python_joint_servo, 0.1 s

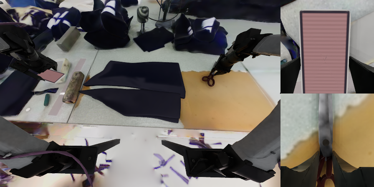R joints -19 132 104 -36 8 12, 482 -496 23, 36 -27 -89, -56 -83 3, 23. L joints 26 126 102 -40 -30 -38, 421 583 72, 13 61 -79, 95 -30 -8, 84. Camera 104 1 451, 44 1 -90, 2 -100 -1
right.servo_j([-0.334, 2.306, 1.821, -0.637, 0.141, 0.218])
right.gripper.move(0.023)
left.servo_j([0.445, 2.194, 1.777, -0.706, -0.517, -0.672])
left.gripper.move(0.084)

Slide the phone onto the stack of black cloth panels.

right.servo_j([-0.296, 2.109, 1.716, -0.605, 0.084, 0.118])
right.gripper.move(0.000)
left.servo_j([0.591, 2.081, 1.698, -0.520, -0.356, -0.379])
left.gripper.move(0.070)
